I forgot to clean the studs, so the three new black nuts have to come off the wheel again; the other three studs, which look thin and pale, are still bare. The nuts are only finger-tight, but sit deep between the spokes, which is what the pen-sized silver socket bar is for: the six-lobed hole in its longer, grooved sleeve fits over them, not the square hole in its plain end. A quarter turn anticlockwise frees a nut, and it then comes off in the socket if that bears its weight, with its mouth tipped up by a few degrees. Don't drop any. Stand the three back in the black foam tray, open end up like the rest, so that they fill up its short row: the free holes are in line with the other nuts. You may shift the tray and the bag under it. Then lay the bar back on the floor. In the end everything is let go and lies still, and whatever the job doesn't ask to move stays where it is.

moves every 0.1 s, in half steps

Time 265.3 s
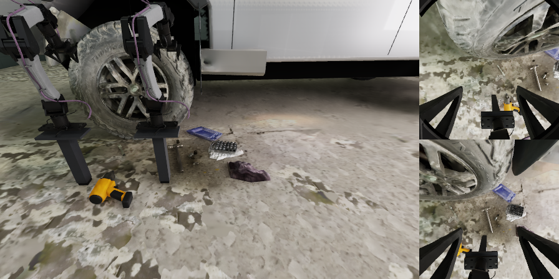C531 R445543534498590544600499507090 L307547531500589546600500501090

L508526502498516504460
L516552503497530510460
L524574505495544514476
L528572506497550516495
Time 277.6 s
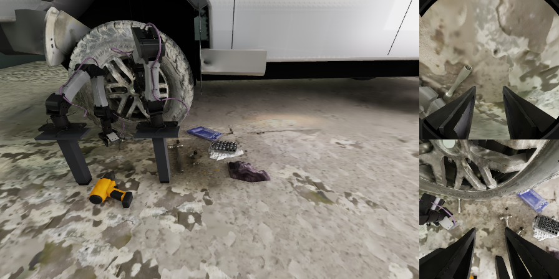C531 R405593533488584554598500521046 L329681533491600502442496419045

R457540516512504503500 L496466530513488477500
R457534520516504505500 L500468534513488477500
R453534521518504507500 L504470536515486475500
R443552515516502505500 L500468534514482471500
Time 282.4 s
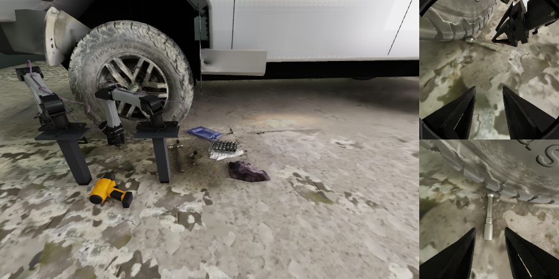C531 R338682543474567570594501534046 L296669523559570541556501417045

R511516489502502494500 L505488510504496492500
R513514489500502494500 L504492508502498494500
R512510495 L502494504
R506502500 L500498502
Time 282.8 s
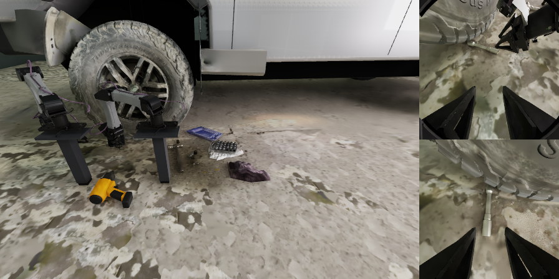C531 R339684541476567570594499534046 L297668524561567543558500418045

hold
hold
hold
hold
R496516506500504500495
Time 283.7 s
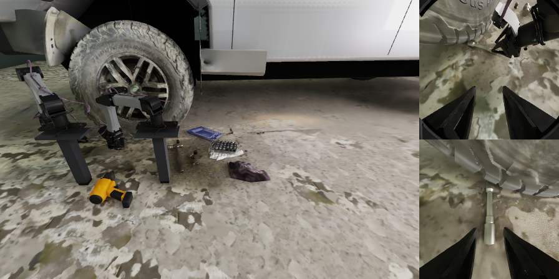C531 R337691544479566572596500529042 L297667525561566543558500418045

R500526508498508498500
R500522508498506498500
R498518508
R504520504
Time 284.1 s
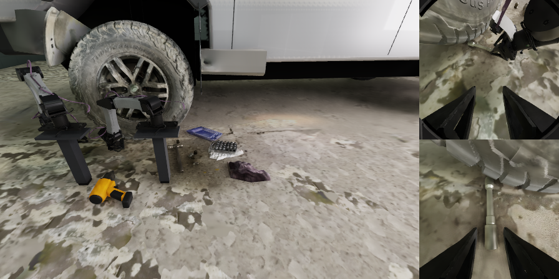C531 R336694545480567572596500526042 L297667525561566543558500418045

R506520504
R504514504
R502512504
R500510506
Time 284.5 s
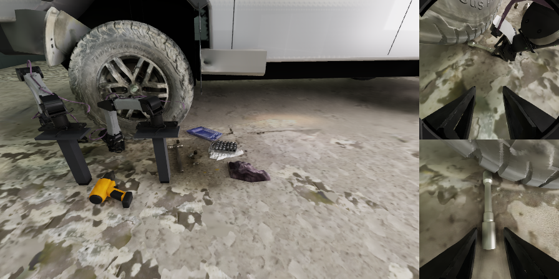C531 R337697544481567571597499526042 L297667525561566543558500418045

R498510506
R500510506
R502510504
R504514502
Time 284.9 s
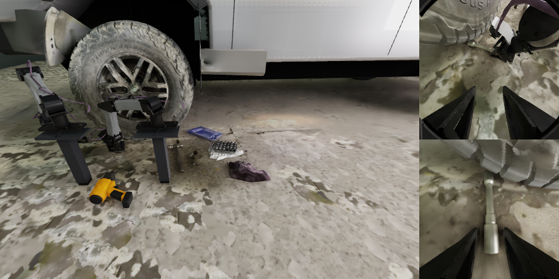C531 R336697545481566572597500526042 L297667525561566543558500418045

R506514500
R508514498
R510514497498500496460
R510514495498500496460
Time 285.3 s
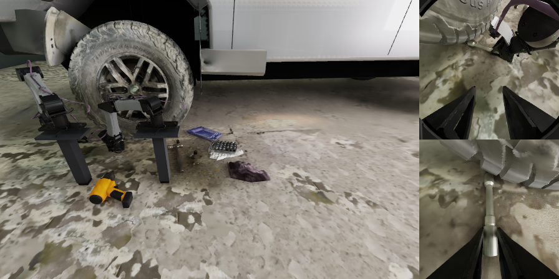C531 R335697546481565573597500525021 L297667524561566543558499418045

R510514495496498496480
R510514493496498496480
R510514493496498496480
R510512495
R510512495
R510512493
R508512492
R508512492
R508512494
R510512493
R510512493
R504504496
R500498498
R501494490
R503488482
R508484468
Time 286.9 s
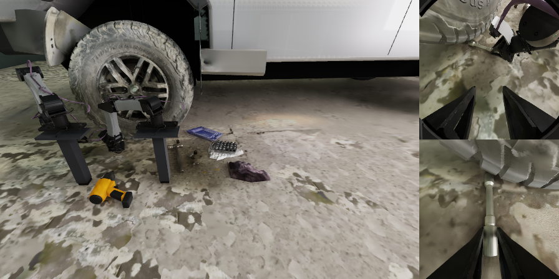C531 R336697545481565573597500525021 L297667524561567543558499418045

R508480456
R511474443498488498490
R513468435498478498490
R511462447500462502490
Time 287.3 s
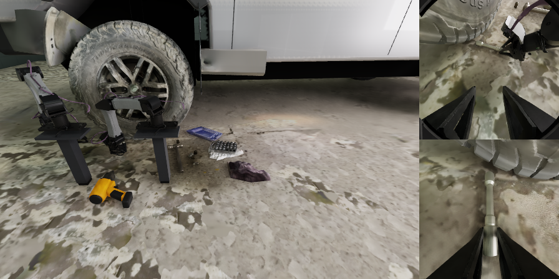C531 R344697536480568571596497530021 L297667524561567543558499418045

R506458464502452504490
R495458484502444508490
R486456499503438510490
R481456511505436512490
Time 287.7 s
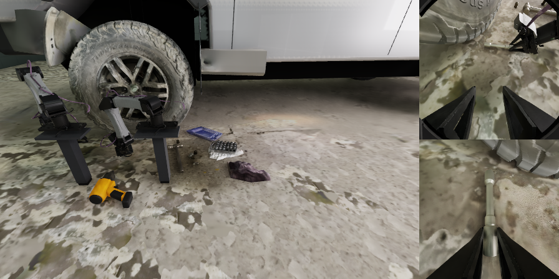C531 R352697531469570564588496548021 L297667524561567543558499418045

R479456513505434512490
R476456509507432514490
R476458505507428514490
R478458503509428516490
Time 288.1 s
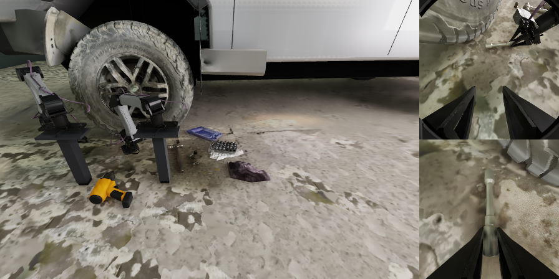C531 R358696533451572549570499571021 L297667524561567543558499418045

R482458503509428516490
R484458503511428515490
R486458503513428515490
R488458505513428515490
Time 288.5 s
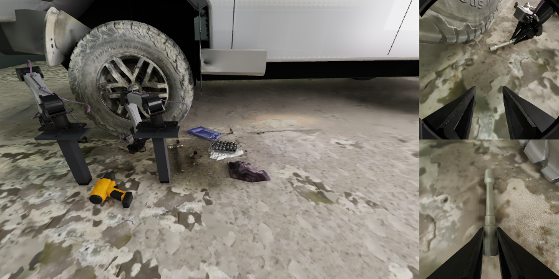C531 R363696533438572531547503588021 L297667524561567543558499418045

R490456507513428515490
R492454508513428515490
R493452512513428515490
R493450516513428513490
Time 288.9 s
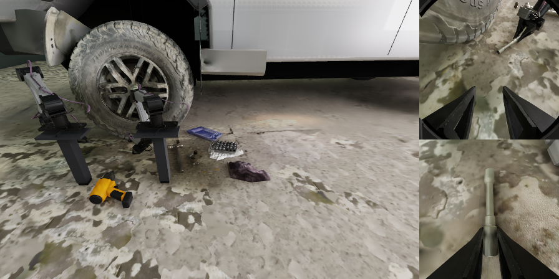C531 R368697531431571513523505597021 L297667524561567543558499418045

R497450518513430513490
R501454522511430513490
R505458522511430515490
R501468522511446513490 L526504505502506498500
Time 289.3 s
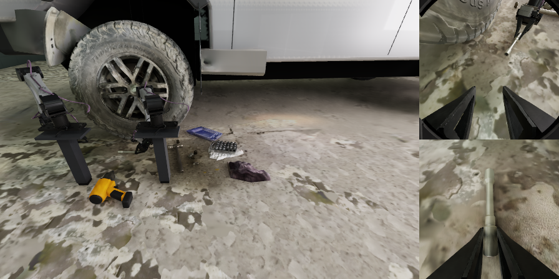C531 R371697533428569489489505599021 L297667524561567543558500418045

R497478516511460511490 L552510507502512498500
R493484510508476508490 L577514508504518496500
R491490511508484508490 L589516507504520492500
R491494511506490508490 L587516507503516490500
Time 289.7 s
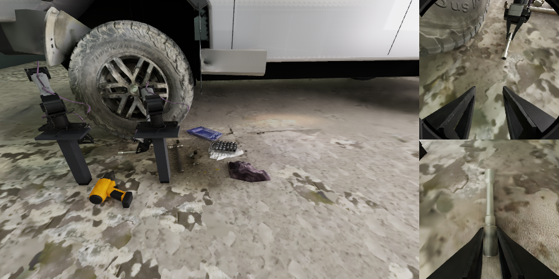C531 R372697533429568482478503597021 L307670525566566535547500412045

R491498513506494508490 L581512512505514490500
R493498512506496504490 L581510516507514490500
R497498512506498502490 L583510516507514490500
R499498512506498500520 L583510516507514490500
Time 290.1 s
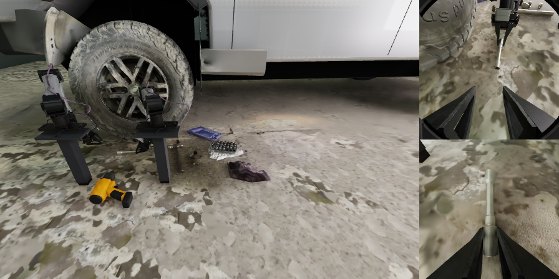C531 R371697534427566481476503597021 L320673527571564528537500407045

R499498512508498500520 L581508514505512488500
R497498510506498500517 L581508516505512488500
R497496516508500498500 L583510516505512488500
R493488526510500499500 L583516518505514488500
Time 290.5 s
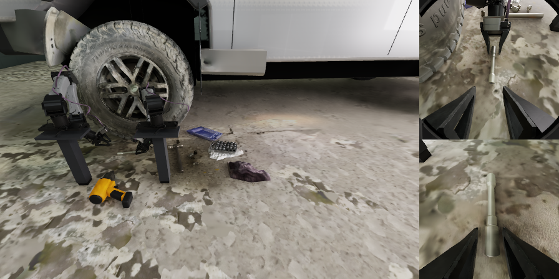C531 R371697533427565480476502597039 L334676527576562520526499403045

R492482534512500501500 L581522520505514488500
R490474539512500501500 L559542519505508488500
R486466541512502501500 L541560518505502490500
R488462535510502501500 L521544513503498490500
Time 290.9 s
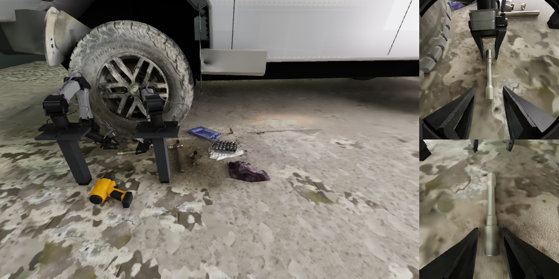C531 R371697533427566480475502597039 L343685529579560514518499402045

R490458531508502502500 L509518510504496492500
R489450525506500502500 L507494510504496492500
R489442521504500504500 L505490512506498494500
R506422530504502506500 L507490510506498494500
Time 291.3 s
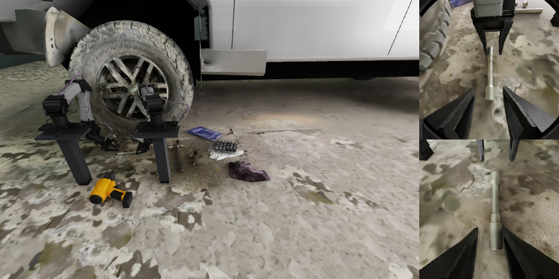C531 R373695531430568480476504597039 L344686529579560515519499402045

R524408539506502508500 L505490510506498494500
R537402548506502508500 L504492508504498494500
R547402548502508506500 L504494502
R550406537494512504500 L504496500
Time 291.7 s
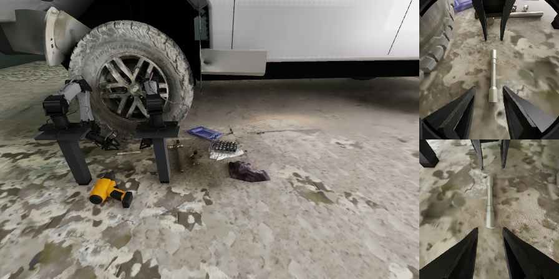C531 R382685534429569483481505598039 L344685530580557517520501402045

R547414523490514503500
R551420515482520501500
R555422513478526499500 L500502496
R539434516484520501500 L500502496
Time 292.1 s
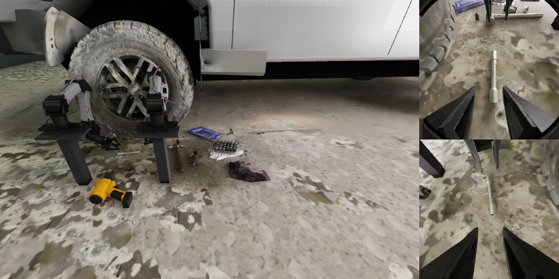C531 R392677534429569483492516598039 L344685530580557517520501402045

R541434520482524499500 L500502496
R547432517478528497500 L500502496
R559426513472534496500 L500502496
R569422516470538494500
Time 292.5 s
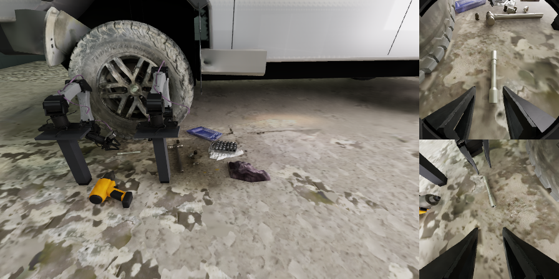C531 R400671533429569485504526597039 L344685530580557517521501402045

R571424514468538494500
R569424510468538492500
R568424504466536492500
R568426500464538492500
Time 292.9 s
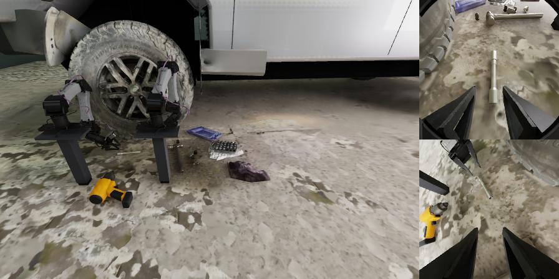C531 R412663534430571488525539589039 L344685530580557517520501402045

R570426500464538492500
R570426498464538492500
R570424496464538492500
R570424496464538492500
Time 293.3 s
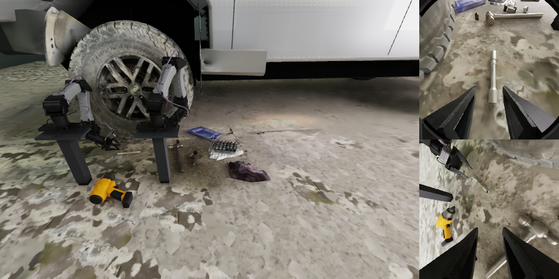C531 R426655533432573490546552572039 L344685530580557517520501402045

R572424496464538492500
R572424500464538492500
R548438501474528495500
R542440500476524495500
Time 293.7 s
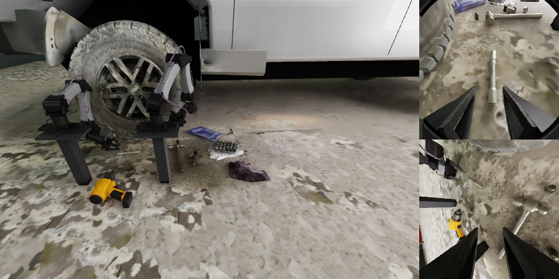C531 R437648533434575490560560553039 L344685530581557517521500402045

R538442498476524497500
R540440502478524495500
R534448508486520497500
R529450508488516497500
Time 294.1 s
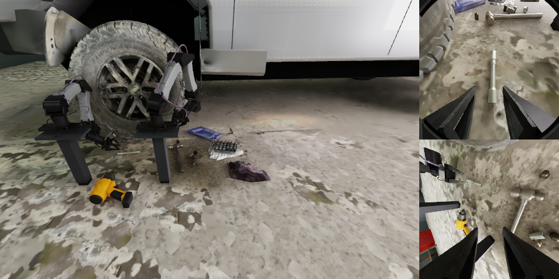C531 R442645531435575488566563541039 L344685530581557517520500402045

R522452507490514499500
R523452509490514499500
R523454509494514498500
R523454511494514496500
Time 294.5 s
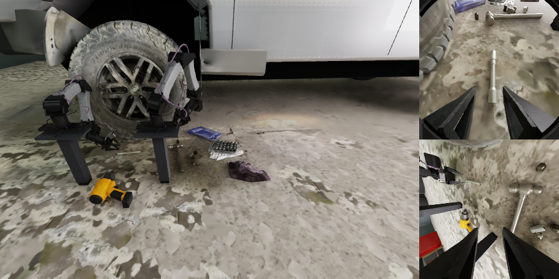C531 R445643531435575487568565534039 L344685530581557517520500402045

R519456511496512496500
R521456513496512498500
R521456515496512498500
R517460513498510498500
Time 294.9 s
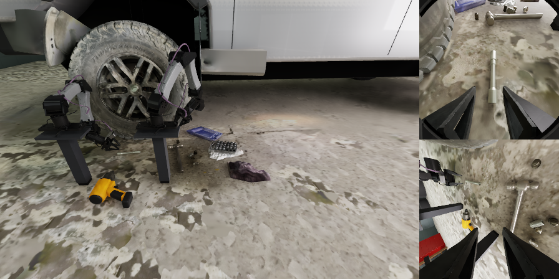C531 R448641531436575487571565528039 L344685530581557517520500402045

R509462512500508498500
R505464512
R503466512
R503466512
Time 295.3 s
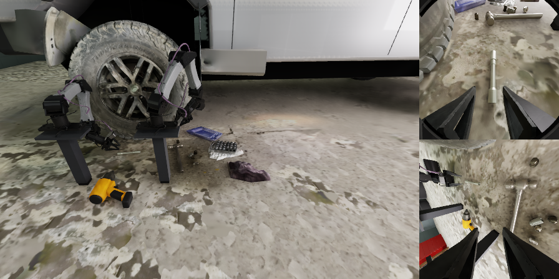C531 R448640531436576487571565527039 L344685530581557517520500402045

R503466512
R501472510
R498482506
R496494500
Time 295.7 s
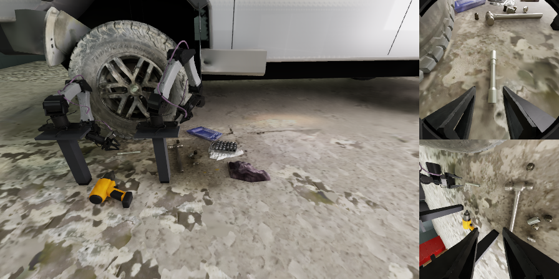C531 R449637532437577489572563527039 L344685530581557517520500402045

R496498500
hold
hold
hold
